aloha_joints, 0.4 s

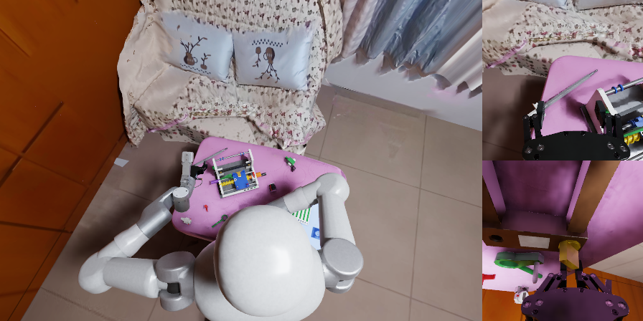R joints 63 11 -121 -101 -123 -34 3, 161 116 16, -10 49 -87, -98 -21 0, 11. L joints -26 68 52 -124 -84 20 44, 469 230 219, 81 -11 -57, -15 -99 -1, 69. Camera 46 33 1262, 37 -1 -93, -7 -100 -2
[-0.459, 1.189, 0.913, -2.168, -1.459, 0.343, 0.771, 0.99, 1.107, 0.200, -2.117, -1.771, -2.152, -0.594, 0.058, 0.16]

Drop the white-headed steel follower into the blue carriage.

[-0.459, 1.189, 0.913, -2.168, -1.459, 0.343, 0.771, 1.00, 1.136, 0.214, -2.090, -1.821, -2.121, -0.631, 0.064, 0.00]
